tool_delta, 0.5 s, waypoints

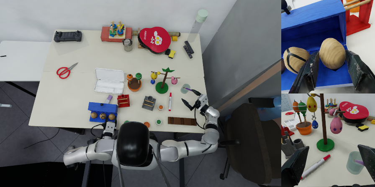R 279 853 313, -67 17 73, 74 1 67, 82. L -186 968 202, 9 27 96, 96 24 -16, 41. Camera 1004, 0 94 35, 100 0 0

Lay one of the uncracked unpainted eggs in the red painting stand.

R500500500500500500501 L527494494500500500459
